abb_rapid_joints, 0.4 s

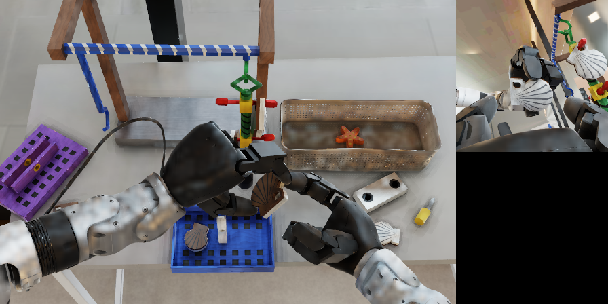R joints -9 -36 27 -5 78 16 -7, 295 -52 146, 10 76 64, 94 13 -31, 71, tips -26 56 126, -25 138 118, -53 60 57. L joints -58 53 -77 -7 2 -6 35, 298 -17 162, 14 -70 -71, 34 -63 69, 47, tips 4 54 129, 5 110 133, 42 40 58. Camera -3 -1 702, 55 5 -83, 6 -100 -2
T_ROB_R: MoveAbsJ [-8.9,-36.2,27.3,-4.8,78.5,15.9,-7.0], vmax, fine, tool0;
T_ROB_R: g_MoveTo 71.5;
T_ROB_R: Set_thumb [-25.9,55.6,125.9];
T_ROB_R: Set_index [-24.9,138.0,118.0];
T_ROB_R: Set_middle [-53.3,59.9,56.5];
T_ROB_L: MoveAbsJ [-57.7,52.6,-76.8,-6.9,2.3,-6.3,35.4], vmax, fine, tool0;
T_ROB_L: g_MoveTo 47.0;
T_ROB_L: Set_thumb [4.3,54.4,128.9];
T_ROB_L: Set_index [4.7,110.4,133.1];
T_ROB_L: Set_middle [42.3,40.4,58.5];

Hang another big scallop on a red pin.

T_ROB_R: g_MoveTo 77.8;
T_ROB_R: Set_thumb [-25.8,56.1,125.9];
T_ROB_R: Set_middle [-53.3,59.9,56.4];
T_ROB_L: MoveAbsJ [-58.1,52.6,-76.2,-6.9,2.1,-6.9,35.7], vmax, fine, tool0;
T_ROB_L: g_MoveTo 0.0;
T_ROB_L: Set_thumb [4.3,54.3,128.9];
T_ROB_L: Set_index [4.8,110.6,133.2];
